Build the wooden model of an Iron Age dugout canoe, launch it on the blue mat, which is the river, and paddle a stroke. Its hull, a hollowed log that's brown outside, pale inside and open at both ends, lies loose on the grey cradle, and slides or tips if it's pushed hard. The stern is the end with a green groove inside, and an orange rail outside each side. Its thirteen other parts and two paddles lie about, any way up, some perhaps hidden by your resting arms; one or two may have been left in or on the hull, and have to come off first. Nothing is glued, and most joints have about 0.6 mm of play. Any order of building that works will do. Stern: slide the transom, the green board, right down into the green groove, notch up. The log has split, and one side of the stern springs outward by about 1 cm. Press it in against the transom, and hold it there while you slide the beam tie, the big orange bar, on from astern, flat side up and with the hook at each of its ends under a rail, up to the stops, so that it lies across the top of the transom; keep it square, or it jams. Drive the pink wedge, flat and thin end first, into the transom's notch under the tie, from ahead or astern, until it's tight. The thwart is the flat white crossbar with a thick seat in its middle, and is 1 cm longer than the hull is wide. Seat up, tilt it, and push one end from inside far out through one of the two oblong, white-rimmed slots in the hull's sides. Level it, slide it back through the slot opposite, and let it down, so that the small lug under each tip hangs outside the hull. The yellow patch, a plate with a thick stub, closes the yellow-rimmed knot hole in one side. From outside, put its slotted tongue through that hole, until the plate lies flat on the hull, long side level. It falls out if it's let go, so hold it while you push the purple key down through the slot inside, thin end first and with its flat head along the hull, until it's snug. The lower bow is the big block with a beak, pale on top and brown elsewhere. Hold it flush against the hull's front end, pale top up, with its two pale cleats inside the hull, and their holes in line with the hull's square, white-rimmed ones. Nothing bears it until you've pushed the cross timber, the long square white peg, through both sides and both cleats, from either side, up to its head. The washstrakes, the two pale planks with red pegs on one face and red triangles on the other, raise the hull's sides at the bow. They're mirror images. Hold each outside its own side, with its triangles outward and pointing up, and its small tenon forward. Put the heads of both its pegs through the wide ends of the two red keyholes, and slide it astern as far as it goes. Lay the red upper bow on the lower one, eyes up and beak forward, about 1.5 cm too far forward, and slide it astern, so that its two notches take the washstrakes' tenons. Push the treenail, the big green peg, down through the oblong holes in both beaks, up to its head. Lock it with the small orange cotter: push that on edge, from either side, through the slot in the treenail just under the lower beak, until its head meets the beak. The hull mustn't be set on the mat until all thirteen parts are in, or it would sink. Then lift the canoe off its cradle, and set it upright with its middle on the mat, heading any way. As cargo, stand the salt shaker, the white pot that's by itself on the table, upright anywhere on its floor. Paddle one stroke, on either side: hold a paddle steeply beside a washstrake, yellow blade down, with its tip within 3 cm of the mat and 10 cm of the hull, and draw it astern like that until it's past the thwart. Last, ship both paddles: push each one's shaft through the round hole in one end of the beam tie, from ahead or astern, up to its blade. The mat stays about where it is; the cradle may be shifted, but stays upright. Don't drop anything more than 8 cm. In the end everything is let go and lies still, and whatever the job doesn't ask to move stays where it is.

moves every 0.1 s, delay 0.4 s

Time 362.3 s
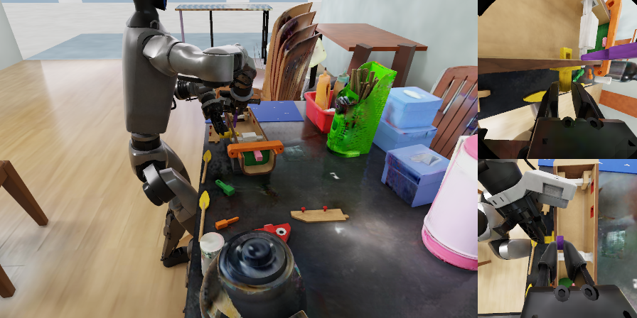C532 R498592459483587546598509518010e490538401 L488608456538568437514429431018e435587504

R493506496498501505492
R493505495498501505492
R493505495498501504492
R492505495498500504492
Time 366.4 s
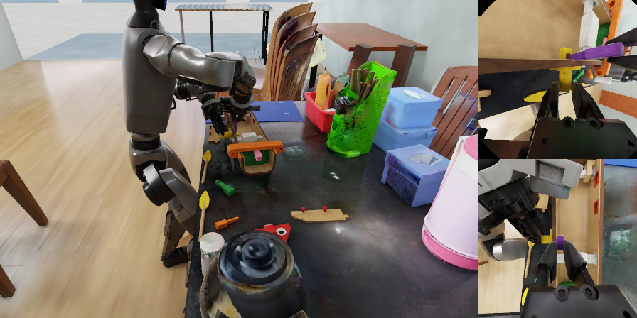C532 R498597459484587546598508518010e490540401 L488608456538568437514429431018e435587504

R493506493497501504492
R492506493497501505492
R492506493497501505492
R492505493497501505492
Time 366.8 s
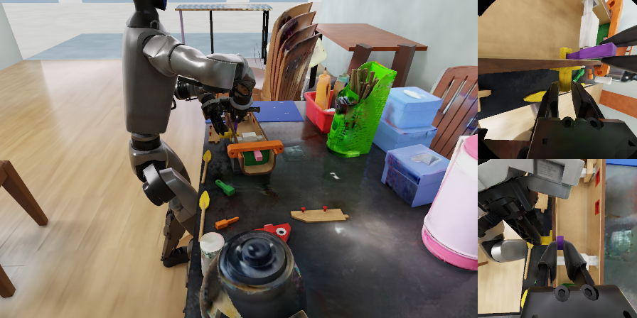C532 R498598460484587546598508518010e491541401 L488608456538568437514429431018e435587504

R492506493497501505492
R493506493497501504492
R493506493497501504492
R493506493497501505492
R492506493497501505492
R493506493497501505492
R492505494497501504492
R493505493497501504492
R493506493497501505492
R492506493498501505492
R493506493498501505492
R493505494497501504492
R493505494497501504492
R493505493497501504492
R492505493497501505492
R492505493497501505492
R493505493497501505492
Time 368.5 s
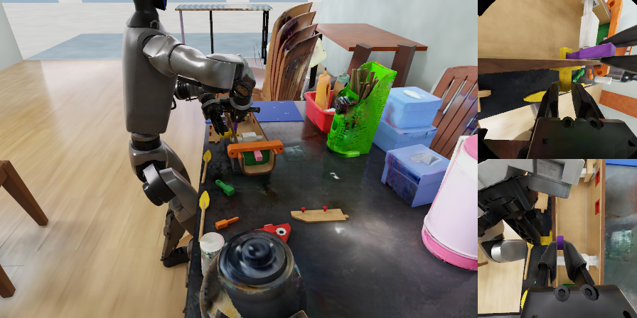C532 R498598460484587547598508518010e491541401 L488608456538568437514429431018e435587504

R493505493497501505492
R493505493497501505492
R493505494497501505492
R492506493498501505492
R492508492498501506492
R492509493498501505492
R492510493498501505492
R492512492497501505492
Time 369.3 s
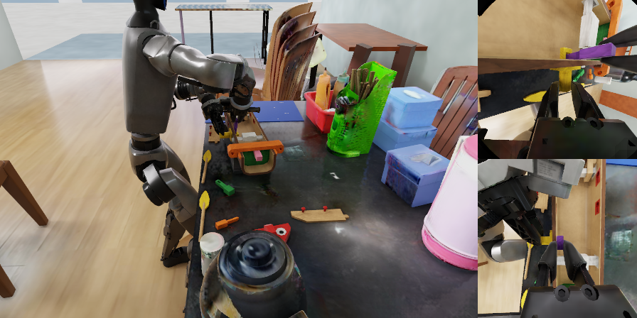C532 R498598460484587546598508518010e491541401 L488608456538568437514429431018e435587504

R492514492497501505492
R491512493497500505492
R490511491496501505492
R489511489495501506492
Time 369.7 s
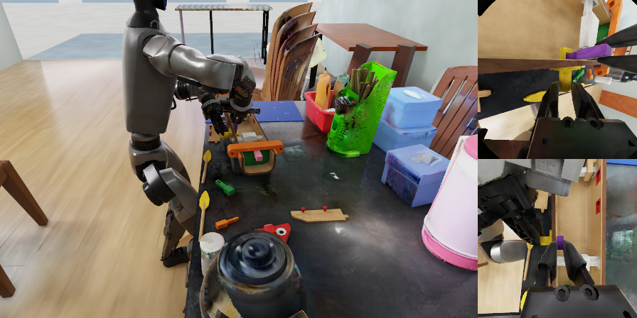C532 R498599459484587548598508518010e491541401 L488608456538568437514429431018e435587504

R488512488494502507492
R487513486494502508492
R487512486494502508492
R487510487494501508492
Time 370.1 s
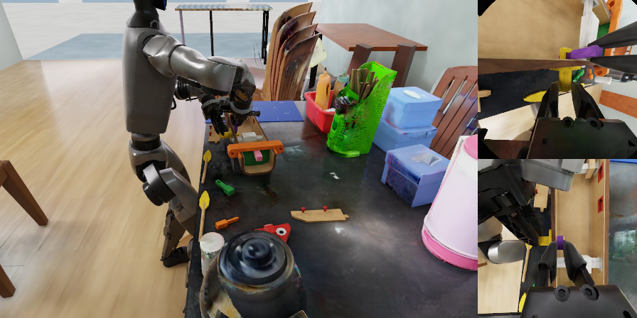C532 R498601459484586548598508518010e491542401 L488608456538568437514429431018e435587504

R487510487494501508492
R487510487494501508492
R487510487494502507492
R487510487494502507492
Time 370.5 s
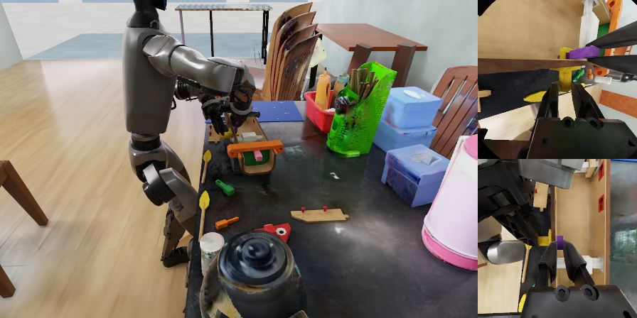C532 R498601459484586548598508518010e491542401 L488608456538568437514429431018e435587504

R487510487494502507492
R487510487494502508492
R488510487494502508492
R488510487494502507492
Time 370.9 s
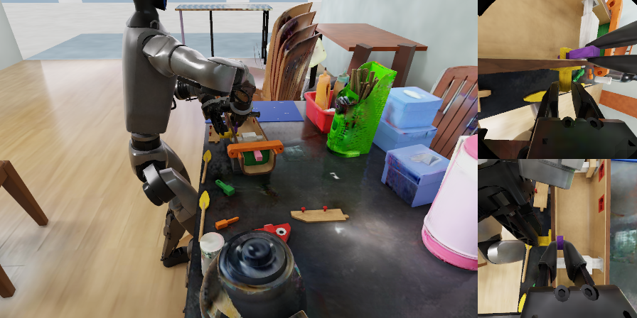C532 R498601459484587547598508518010e491542401 L488608456538568437514429431018e435587504

R487510487494501507492 L498501499500501501490
R487510487494501507492 L496502498
R487510487494502508492 L496502498500502501517
R487510487495502508492 L497502498500502501517
R487510487495502508492 L496502498500502501514
R488510487494502507492 L495502497
R487510487494501508492 L495502497
R487510487494501508492 L495502497
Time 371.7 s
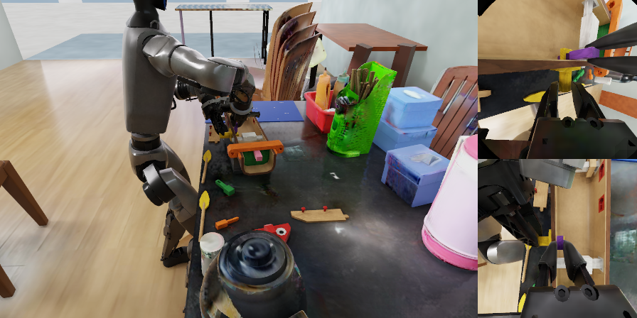C532 R498601459484587547598508518010e491542401 L488608456538568438514429431025e435587504

R487510487494502508492 L495502497
R487510487494502508492 L492498501
R487510487494502508492 L490494505
R487510487494502507492 L493490508503503494500e492501499
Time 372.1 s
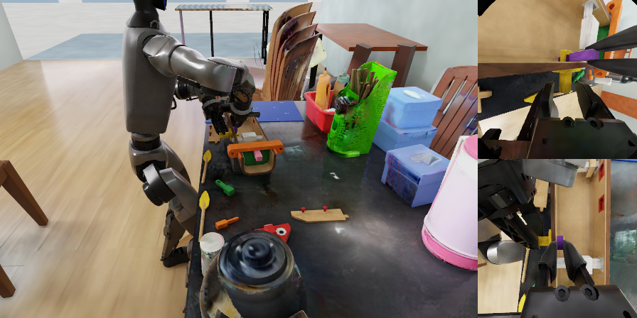C532 R498601459484586548598508518010e491542401 L489608456538568438514429431033e435587504

R488510487494501507492 L498489509506504487500e492501498
R488510487494501507492 L493487507508507482500
R487510487494502507492 L486485506508510480500
R487510487494502508492 L488484509508508480500
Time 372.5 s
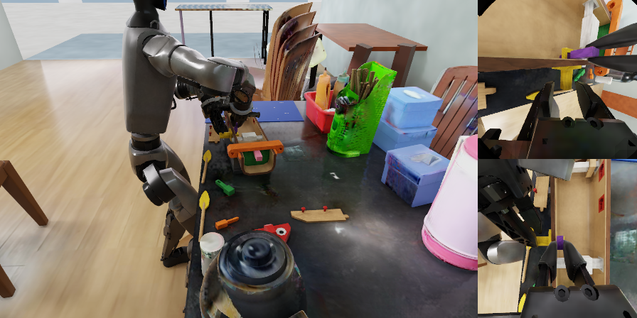C532 R498601459484586548598508518010e491542401 L487607458538569438514430430033e435587505

R487510487494502508492 L496484513508505479500
R488510487494502508492 L497482513506503478500
R487510487494501508492 L494480513504503477500
R487510487494501507492 L494480513502502477500
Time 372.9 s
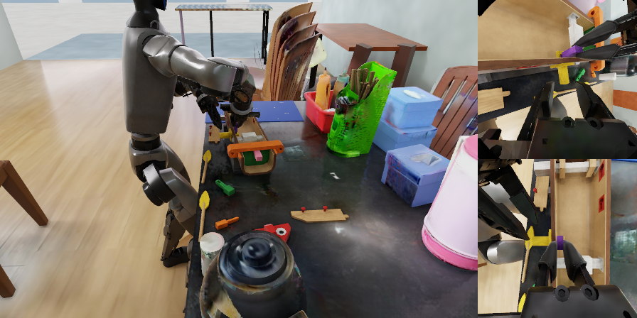C532 R498602459484587548598508518009e491542401 L486602461548565441496435424033e431587506

R487510487494501507492 L497481515500501476500
R487510487494502508492 L498483515501501476500
R487510487494502508492 L498484514502503476500
R487510487495502508492 L497482509503505476500
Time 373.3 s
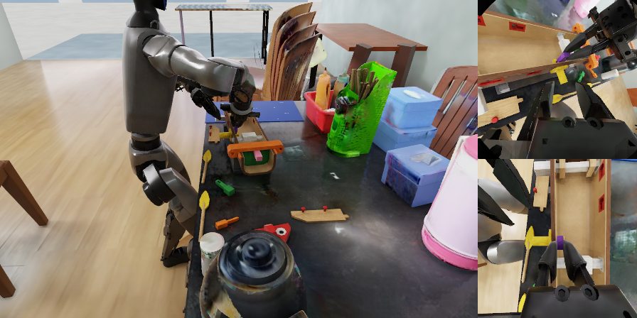C532 R498602459484587547598508518009e491542401 L484596466561555443476444421033e424586511

R487510487494502507492 L495482508504506477500
R487510487494502507492 L494483507506506477500
R487510487494501507492 L493484508508507478500
R488510487494501508492 L494487508511507480500
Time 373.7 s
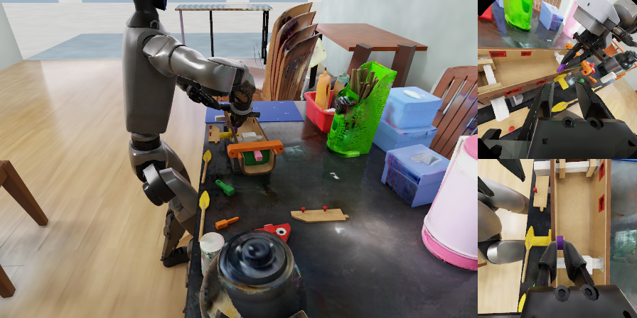C532 R498602459484587547598508518009e491542401 L484591471573537442461453421033e414582517

R488510487494502508492 L494491509513507482500
R487510487494502508492 L495493510513507482489
R487510487494502508492 L495495510514508483489
R487510487494502507492 L495493508514509483493
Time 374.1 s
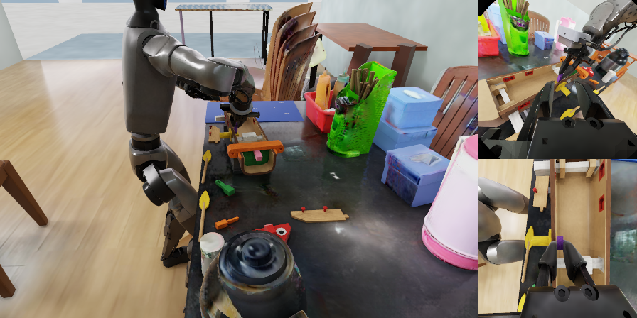C532 R498602459484587547598508518009e491542401 L482584474576520439445472422033e408577521

R487510487494502507492 L495492507514510484500
R488510487494501507492 L496494507514510484500
R488510487494501507492 L497496508514510485500
R488510487495502508492 L498498508515510486500
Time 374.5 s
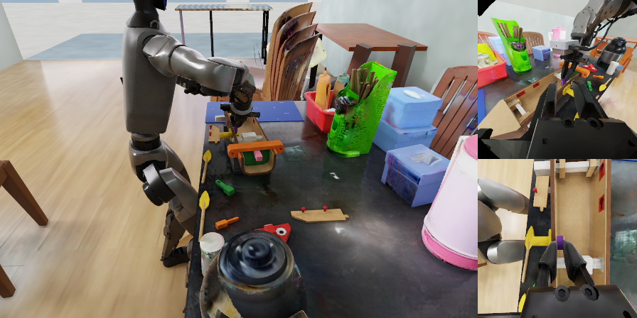C532 R498602459484587547598508518009e491542401 L481581477574513434434498425023e407573525

R487509487495502508492 L498499509516510486500
R487509487495502508492 L498499508516510486500
R487510487494502508492 L497499508516511487500
R487510487494501507492 L497499507516512487500
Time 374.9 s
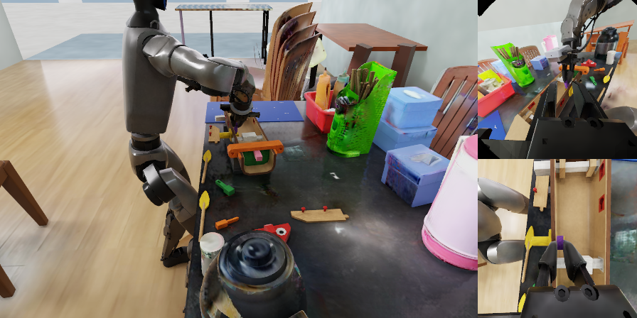C532 R498602459484587547598508518009e491542401 L480577479568509427427522435023e408571528

R488510487494501507492 L497499507515511487500
R489507491496501506492 L497499507515511487500
R491504494497501505492 L497499507516511488500
R491505494497501505514 L498499507517511488500
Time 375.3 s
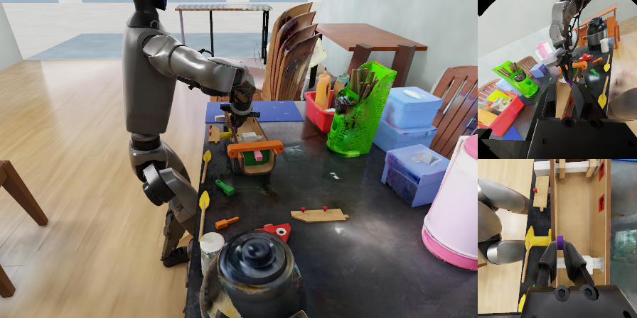C532 R498602459484586548598508518009e491542401 L479576481559511420425546452023e411568532

R491505493497501505514 L498499507516511488500
R493496489497501505511 L499498508516510488500
R494487486498500505500 L499498509516510488500
R496479484499500505500 L500498509517510487500
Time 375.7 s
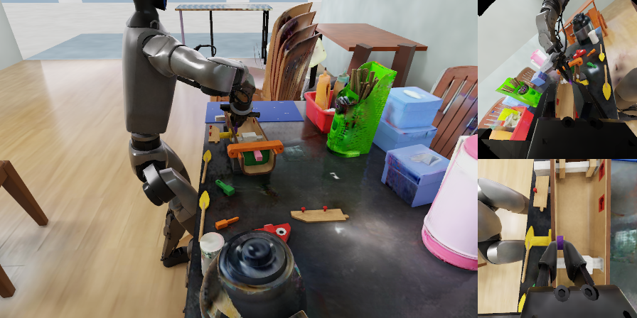C532 R498602459484587547598508518010e490542401 L478574482548516414429565473023e415566535

R495478485500500506500 L500498509516510487500
R500479502506502505500 L500498509517510488500
R503482518511504505500 L500498510517509488500
R493494530514503507527 L500499510515508489500e509496503
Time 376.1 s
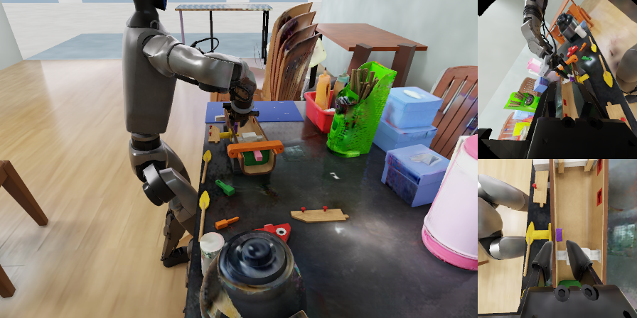C532 R499599456485588545598509517021e489539400 L477572483539525411439579495023e419564537

R482505531513502509527 L501499510513507491500e507498502
R474511529512500509516 L502499509511506492500
R469513526510500510500 L501501511512505493500
R465514525508500511500 L499503513513505494500
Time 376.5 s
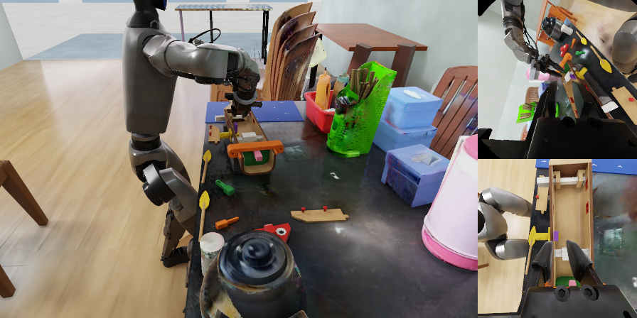C532 R501591458484584553598508517027e487536399 L476571484531536412454587519023e423562539

R464513523507500512500 L499503514513504494500
R462514521505501513500 L499502513513504494500
R460516518503502513500 L500501512513505493500
R459516517502502513500 L501500512512505493500
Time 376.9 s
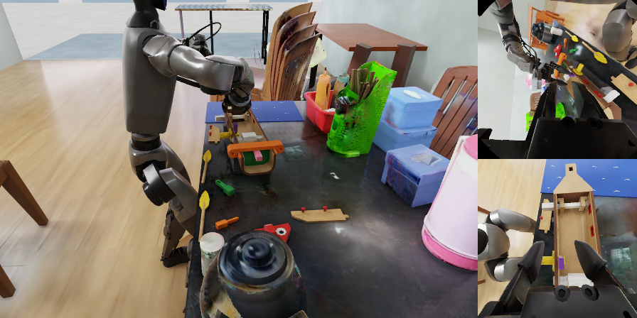C532 R495594470480574565598511518047e490543401 L475570486526544414466587535023e426561540

R459521511497503511500 L502497509511505492500
R458525507493504510500 L503494508510505492500
R458527503491504510500e494534515 L504492506509506491500
R467532495486503505500e494531516 L504488502508508489500
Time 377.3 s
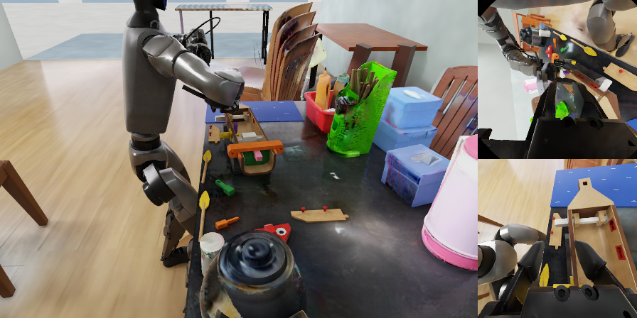C532 R485597479475565572597518517047e493552405 L473571488522555419477583550023e427558541

R477534490483502500500 L504484500507508488500
R485526489486501498500 L504487500505506491500
R490524487486499497500 L502490502506505492500
R494521487487499496500 L502492504507505493500
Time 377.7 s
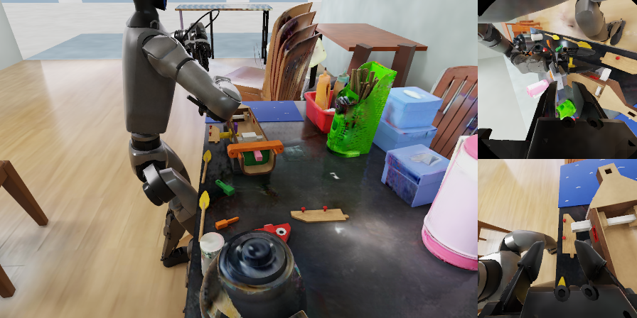C532 R474604484476567570596524511047e493562411 L474569490521561424493579562023e431556542

R494520488487498497500 L502491504507505492500
R491515488491498500500 L501494504504502496500
R492511490493498500500 L501499508504500498500
R493509491493498500500 L501501510505499499500
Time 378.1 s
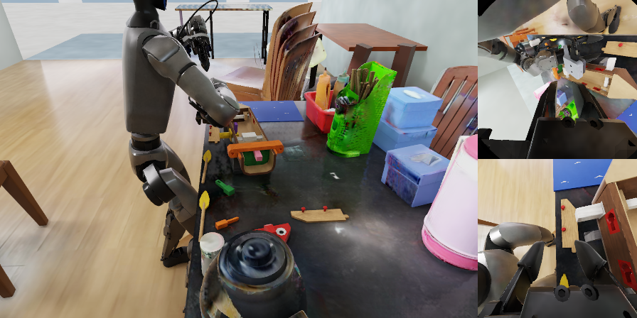C532 R474612483485577562599517504047e492567415 L474565489521565427510573568023e435553543

R495509492493498499500 L502501511506498498500
R493509492493497501500 L503500511506498498500
R493509492494497501500 L503500511506498498500
R493509492494498501500 L503500511506498498500
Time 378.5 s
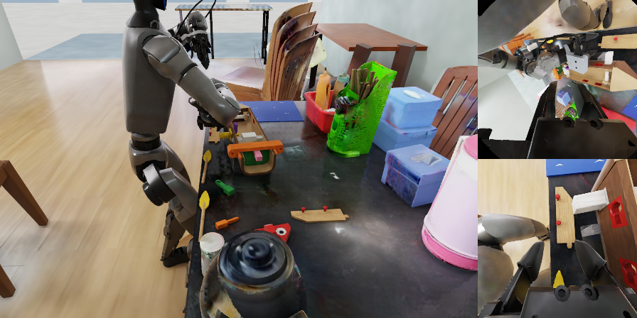C532 R476616481491583555600510502047e493569418 L473564490521569430519567572023e436551543

R492508492495498501500 L503500510505498499500
R489506493496498503500 L503499507502497499500
R487505494497497504500 L503498505500497500500
R486504495497497505500 L504498504500496500500
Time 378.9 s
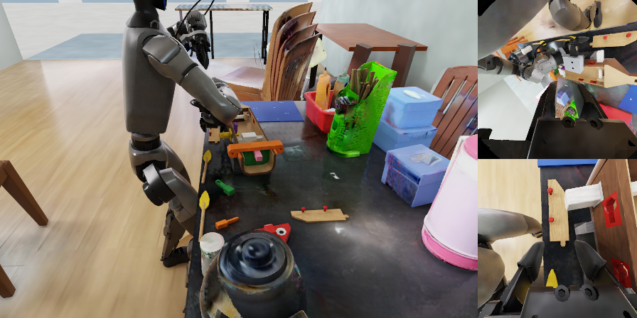C532 R479618481496586551600504502047e493569421 L473565492521573436522561576023e436550544

R486504495497498505500 L504497504500497500500
R486504494498498505500 L504497503500497500500
R486503494498498505500 L504497504499496500500
R486503495498498505500 L504497503499496500500
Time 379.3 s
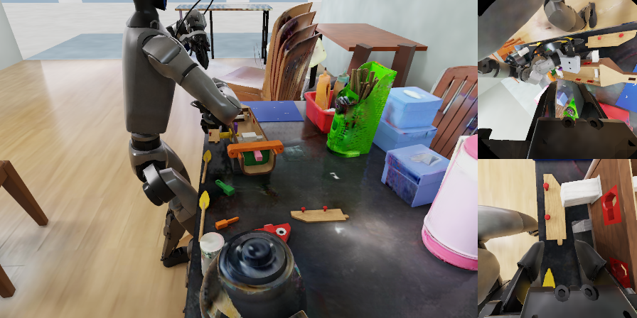C532 R480619480498587549600501502047e493569421 L472566493522575438523558578023e435549544

R486503495498498505500 L504497504499496500500
R486503495498497505500 L504497503499497500500
R486503494498497505500 L504497503499497500500
R486503495498498505500 L504497503499497500500
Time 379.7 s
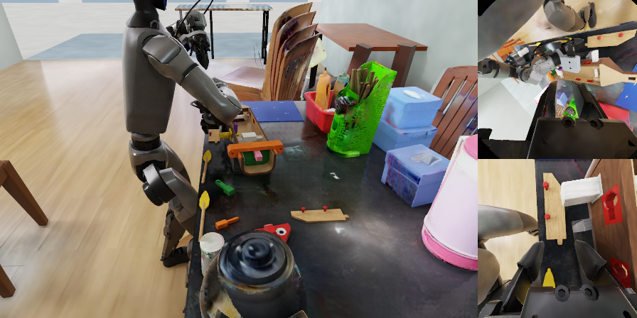C532 R480619480499587549600501501047e493569421 L472566493522576438523558578023e435549544

R487503495498498505500 L504497503499497500500
R486503494498498505500 L504497503499497500500
R486503494498498506500 L504497503499497500500
R486503494498498505500 L504497503499497500500
R486503494498498505500 L504497503499497500500
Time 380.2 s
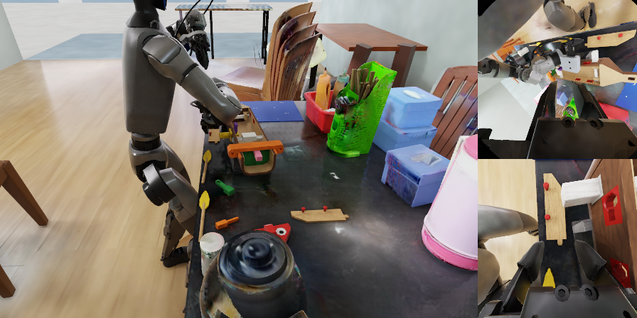C532 R480619480499587549600501502047e493569422 L472566494522576438523558578023e435549544

R486503495498498505500 L503497502
R485503495498497506500 L503497502
R485503495498497506500 L503497502
R486503495498498506500 L503498502
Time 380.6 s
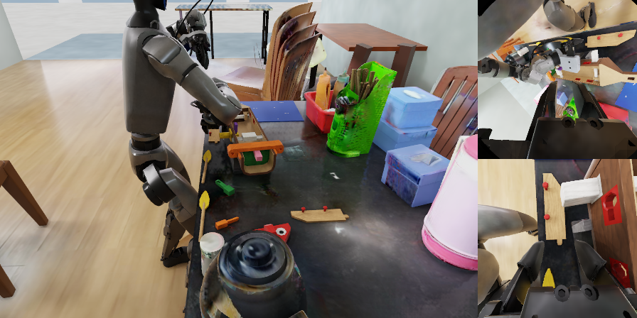C532 R480619480499587549600500501047e493569422 L473566494522575438523558578023e435549544

R487504494498498505500 L502498502
R487504494498498505500 L502498502
R487503495498498505500 L502498502
R487503495498498505500 L502498502
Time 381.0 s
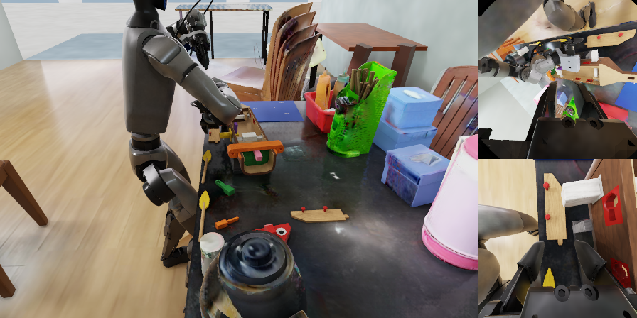C532 R480619480498587549600501502047e493569422 L473565494522575438523558578023e435549544

R487503494498498505500 L502498502
R487503494498498505500 L502498501
R487503495498498505500 L502499501
R487503495498498505500
R487503495498498505500
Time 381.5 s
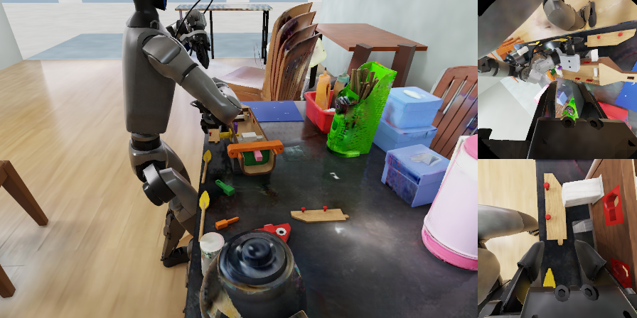C532 R480619480498587549600501502047e493569422 L473565494523575438522558579023e435549544

R487503495498498505500
R487503495498498505500
R486510499498497505500
R485515502498497505500
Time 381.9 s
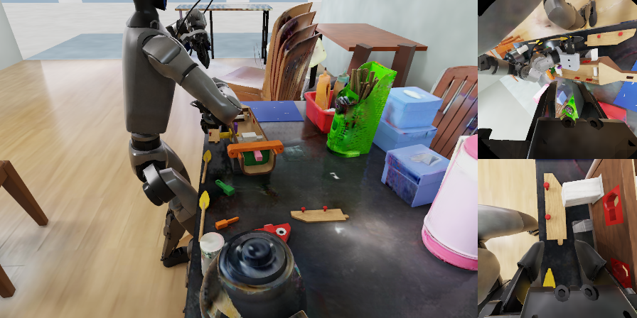C532 R480619480498587548600501502047e493569422 L473565494523575438521558579023e435549544

R488515502499497504500
R491513501499498503500
R491512502499498503500
R491512502499498503500
R491511501499498503500
